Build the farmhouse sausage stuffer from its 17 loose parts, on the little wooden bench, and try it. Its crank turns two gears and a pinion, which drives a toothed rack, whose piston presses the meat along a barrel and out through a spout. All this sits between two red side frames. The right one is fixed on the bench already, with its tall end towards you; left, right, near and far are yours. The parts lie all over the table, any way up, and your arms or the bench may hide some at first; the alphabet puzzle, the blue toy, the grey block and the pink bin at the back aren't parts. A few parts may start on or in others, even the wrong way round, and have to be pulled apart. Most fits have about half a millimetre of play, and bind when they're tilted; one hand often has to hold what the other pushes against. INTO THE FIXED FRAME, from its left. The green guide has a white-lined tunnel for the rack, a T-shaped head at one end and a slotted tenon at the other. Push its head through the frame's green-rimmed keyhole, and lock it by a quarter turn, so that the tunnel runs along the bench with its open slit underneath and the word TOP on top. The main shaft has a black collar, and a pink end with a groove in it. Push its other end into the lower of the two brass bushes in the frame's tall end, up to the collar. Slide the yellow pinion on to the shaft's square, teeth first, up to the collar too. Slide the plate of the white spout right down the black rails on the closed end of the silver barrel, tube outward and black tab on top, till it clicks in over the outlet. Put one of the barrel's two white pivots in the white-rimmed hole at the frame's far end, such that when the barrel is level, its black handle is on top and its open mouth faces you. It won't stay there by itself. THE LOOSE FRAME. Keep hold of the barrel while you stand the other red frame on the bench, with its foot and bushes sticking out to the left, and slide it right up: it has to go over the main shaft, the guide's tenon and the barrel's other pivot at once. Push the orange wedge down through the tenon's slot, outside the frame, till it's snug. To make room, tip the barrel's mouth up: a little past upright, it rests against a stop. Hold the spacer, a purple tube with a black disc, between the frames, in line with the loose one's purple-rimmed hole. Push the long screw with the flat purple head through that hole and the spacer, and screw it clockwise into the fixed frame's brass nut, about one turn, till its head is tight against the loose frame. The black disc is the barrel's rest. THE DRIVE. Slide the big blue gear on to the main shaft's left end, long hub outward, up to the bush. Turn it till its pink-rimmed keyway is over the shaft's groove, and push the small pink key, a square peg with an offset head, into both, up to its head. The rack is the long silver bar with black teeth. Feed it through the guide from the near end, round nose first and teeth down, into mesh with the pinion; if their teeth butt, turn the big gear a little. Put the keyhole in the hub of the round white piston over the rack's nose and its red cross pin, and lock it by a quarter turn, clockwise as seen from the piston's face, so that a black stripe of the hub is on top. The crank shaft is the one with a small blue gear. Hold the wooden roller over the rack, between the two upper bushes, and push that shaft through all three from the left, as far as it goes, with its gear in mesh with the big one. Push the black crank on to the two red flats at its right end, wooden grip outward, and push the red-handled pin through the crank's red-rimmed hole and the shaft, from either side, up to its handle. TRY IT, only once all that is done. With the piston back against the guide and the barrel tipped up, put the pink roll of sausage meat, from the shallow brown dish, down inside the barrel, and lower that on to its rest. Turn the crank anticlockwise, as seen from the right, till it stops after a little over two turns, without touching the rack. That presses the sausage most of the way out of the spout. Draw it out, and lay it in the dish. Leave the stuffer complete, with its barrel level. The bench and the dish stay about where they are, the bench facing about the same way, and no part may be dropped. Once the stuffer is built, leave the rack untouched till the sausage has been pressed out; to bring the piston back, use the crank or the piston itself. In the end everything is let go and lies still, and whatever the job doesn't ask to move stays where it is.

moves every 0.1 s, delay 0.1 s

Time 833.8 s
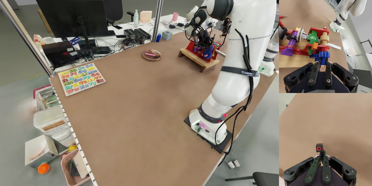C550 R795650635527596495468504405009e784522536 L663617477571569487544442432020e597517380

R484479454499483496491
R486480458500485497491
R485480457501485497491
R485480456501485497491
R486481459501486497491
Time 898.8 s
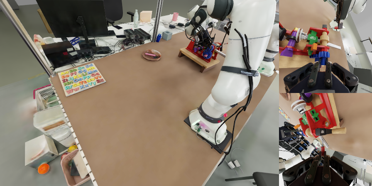C550 R708605484464557426582556503012e833505518 L664618477569571485544443431020e598518381

R494501504 L502500501
R495500503 L503500501
R496500503 L503500501
R496500502 L503500501
R496500502 L503500501
R496500502 L503500501
R496500503 L503500501
R496500503 L503500501
R497500502 L503500501
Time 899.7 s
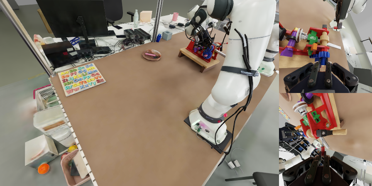C550 R708605485464557426582557503012e832505517 L664618477569571485544443431020e598518381

R497500502 L503500501
R497500501 L502500501
R497500501 L502500501
R497500502 L503500501
R497500502 L503500501
R497500502 L503500501
R498500502 L502500501
R498500502 L503500501
R498500501 L503500501
R498500501 L503500501
R498500501 L502500501
R497500501501501500490 L503500501
R496500500502501501490 L503500501
R497501501 L502500501
R497501501 L503500501
R498501501 L503500501
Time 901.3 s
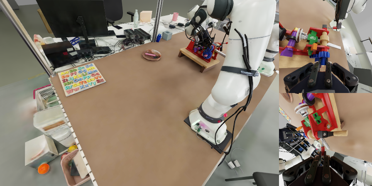C550 R706606486463558427582557503012e831505517 L664618477569571485544443431020e598518381

R498502502 L503500501
R498502502 L503500501
R497502503 L503500501
R497502503 L503500501
R497503503 L502500501
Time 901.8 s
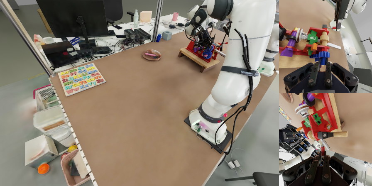C550 R706606486462558428582557504012e830505517 L664618477569571485544443431020e598518381

R497503503 L502500501
R497503503 L503500501
R497502504 L502500501
R497502505 L502500501
R497502505 L503500501
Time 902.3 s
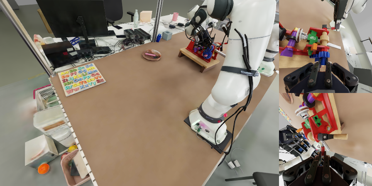C550 R705607487462558428582557504012e829504517 L664618477569571485544443431020e598518381

R497502505 L503500501
R498500504 L502500501
R498499503 L502500501
R499499502 L502500501
R499498502 L503500501
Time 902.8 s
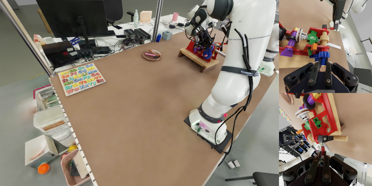C550 R705608488462559428582557504012e827504517 L664618477569571485544443431020e598518381

R500498502 L503500501
R500498501 L502500501
R500498501 L502500501
R500498501 L503500501
R500498501 L503500501
R500497501 L502500501
R500497501 L503500501
R500497501 L502500501
R500497501 L503500501
R499499502 L502500501
R498501502 L502500501
R497502504 L503500501
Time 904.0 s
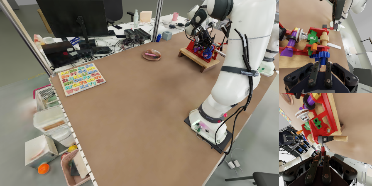C550 R704609488462558428582557504012e826504516 L664618477569571485544443431020e598518381

R497503505 L502500501
R496503505 L503500501
R496504506 L503500501
R495504506 L503500501
R495504506 L503500501
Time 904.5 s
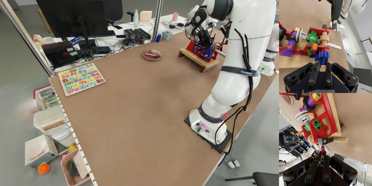C550 R704609490462558428582557504012e824504516 L664618477569571485544443431020e598518381

R495504506 L503500501
R496504506 L502500501
R496504506 L502500501
R496503505 L503500501
R497503505 L503500501
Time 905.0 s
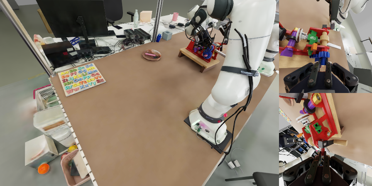C550 R703611491463558428582557504012e822503515 L664618477569571485544443431020e598518381

R496504505 L502500501
R496504505 L502500501
R496504505 L502500501
R497503503 L503500501
R498502502 L502500501
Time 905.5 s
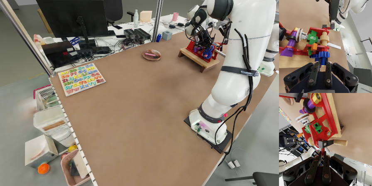C550 R703611491463557427582558504012e821503515 L664618477569571485544443431020e598518381

R498501501 L502500501
R499500500 L503500501
L503500501
L502500501
L502500501
L503500501
L502500501
L503500501
L503500501
L502500501
L502500501
L503500501
L503500501
L503500501
L503500501
R499500500502501500514 L503500501
R499500500502501500513 L503500501
R499500500502501500513 L503500501
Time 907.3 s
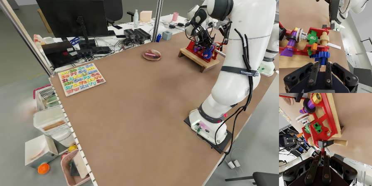C550 R702611492463558427582558504016e821503515 L664618477569571485544443431020e598518381

R502499498500500499505 L503500501
R504499497 L503500501
R505500498 L502500501
R505500498 L502500501
R505500498 L502500501
R505500498 L503500501
R505500498 L503500501
R505500498 L503500501
R505500498 L503500501
R505500498 L503500501
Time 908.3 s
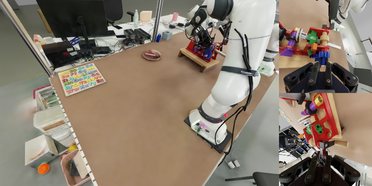C550 R701611492462559429582558504025e821503515 L664618477569571485544443431020e598518381

R509491508 L503500501
R514482519 L503500501
R520477527499499505517 L502500501
R523475531499499511517 L502500501
R525485524499499518515 L502500501
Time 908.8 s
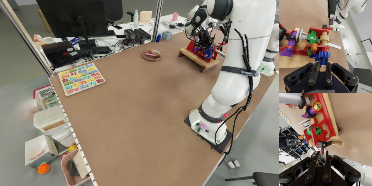C550 R705609498462560429582557505032e826504516 L664618477569571485544443431020e598518381

R527496515499498524506 L503500501
R527505509500497528500 L503500501
R525510508501498529500 L503500501
R520511507501499530500 L502500501
R516511507501500531500 L502500501
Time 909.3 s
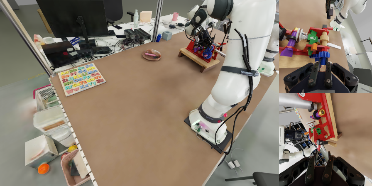C550 R715609505451549428564576508043e840508522 L664618477569571485544443431020e598518381

R512513506502500531500 L502500501
R507514505502500531500 L503500501
R502517503502500531500 L503500501
R498519502502501531500e500527544 L503500501
R494521501503501529500e495531549 L502500501
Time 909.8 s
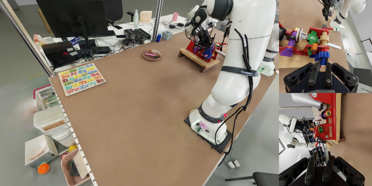C550 R722615507438530427533594511043e848516532 L664618477569571485544443431020e598518381

R492521500503501526500 L502500501
R490518501503502522500 L503500501
R487514504502503518500 L503500501
R486512507502503515500 L502500501
R486511509503503513500 L502500501
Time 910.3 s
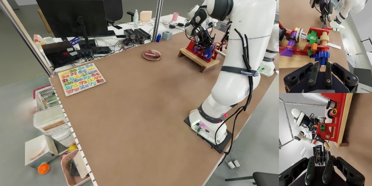C550 R722622504434513426506599512043e847526546 L664618477569571485544443431020e598518381

R487511509503503512500 L503500501
R488512509503503511500 L503500501
R489513508503503510500 L502500501
R490513508504502509500 L502500501
R492511509504502507500 L503500501
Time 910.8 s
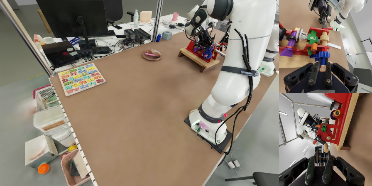C550 R720625503432505427495599512043e847534554 L664618477569571485544443431020e598518381

R493509510504502505500 L502500501
R494508511504503503500 L502500501
R494508511504503502500 L502500501
R495508510504502502500 L502500501
R495508510504502502500 L503500501
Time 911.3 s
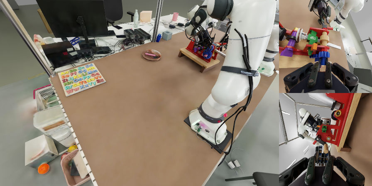C550 R719625503432503427492599512043e847537556 L664618477569571485544443431020e598518381

R495508510504502502500 L503500501
R495508510504502502500 L502500501
R495508510504502502500 L502500501
R495508510504502502500 L502500501
R496507508503502502500 L502500501
R497505505 L502500501
R498502502 L502500501
L503500501
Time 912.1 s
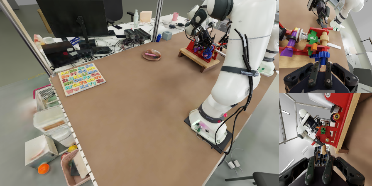C550 R718627505431504428491598515043e846538557 L664618477569571485544443431020e598518381

L502500501
L502500501
L503500501
R492501494 L503500501
R486501487 L502500501
R485500486 L502500501
R483499485 L502500501
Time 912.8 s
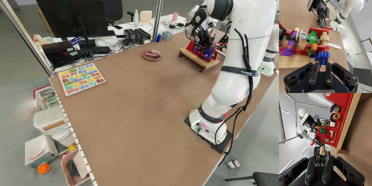C550 R717628504431505428490598516043e845539558 L664618477569571485544443431020e598518381

R484498487 L502500501
R484497490 L502500501
R488496493 L502500501
R489496495 L502500501
R490496495 L502500501
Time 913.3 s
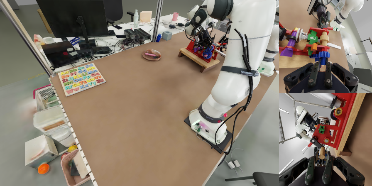C550 R712629499431505427490598515043e842544562 L664618477569571485544443431020e598518381

R490496495 L502500501
R490496495 L503500501
R490496495 L502500501
R490496495 L502500501
R492496497 L502500501
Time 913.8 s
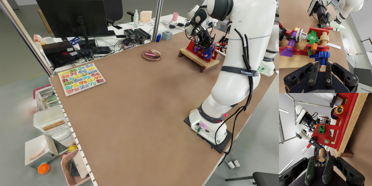C550 R710629496431504428490598515043e840546564 L664618477569571485544443431020e598518381

R494496499 L502500501
R496496500499502500460 L502500501
R496496501499502500460 L502500501
R497496501500501500461 L502500501
R498497501500501500470 L502500501
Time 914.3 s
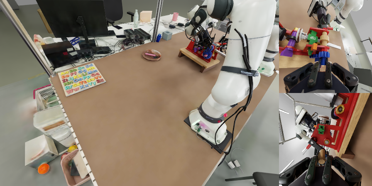C550 R709628496431504428490598515026e839547565 L664618477569571485544443431020e598518381

R499498501500501500479 L503500501
R499498501500501500480 L503500501
R499498501500501500480 L503500501
R499498501500501500480 L503500501
R499498501 L503500501
R499498501 L503500501
R499498501 L503500501
R499498501 L503500501
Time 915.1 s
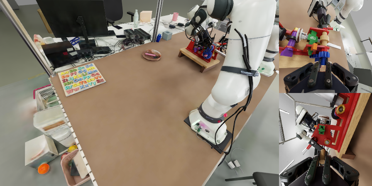C550 R708628495430503428490598515020e839547565 L664618477569571485544443431020e598518381

R499498501 L503500501
R499498501 L503500501
R499498501 L503500501
R499498501 L503500501
R499498501 L503500501
R499498501 L503500501
R499498501 L503500501
R499498501 L503500501
R499498501 L503500501
R499498501 L503500501
R499498501 L503500501
R499498501 L503500501
R499498501 L503500501
R499498501 L503500501
R499498501 L503500501
R499498501 L501500500
R499498501 L499500499
R499498501
R499498501
R499498501 L499500499499499499514
R499498501 L499500499499499499513
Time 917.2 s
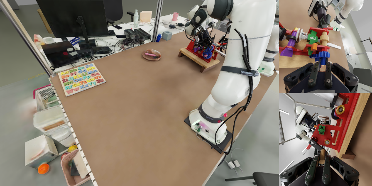C550 R708628496430504429490598515020e839547565 L664618477569571485544443431020e598518381

R499498501 L499500499499499499513
R499498501 L497498504500499499506
R500498500 L494495509
R500498500 L494494510
R500498500 L494494510
R500498500 L494494510
R500498500 L494494510
R500498500 L494494510
R500498500 L494494510
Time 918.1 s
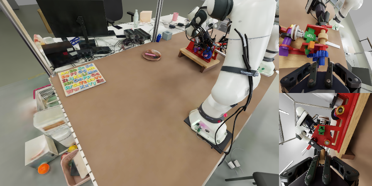C550 R708628496430504429491598515020e839547565 L665619475570570483543441432034e598518381

R500498500 L494495509
R500498500 L495497506
R500498500 L491493504
R500498500 L487488503
R503494496 L481482503
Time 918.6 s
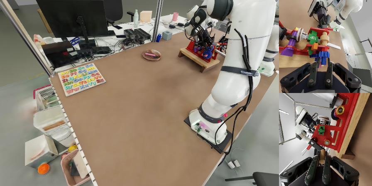C550 R708628496430504429491598515020e839547565 L663617477570570485544441432034e598518381

R505489491 L477477503
R508484488 L475475502
R509480486 L474475501
R507477488 L481482498
R506476491 L488490496500501503500
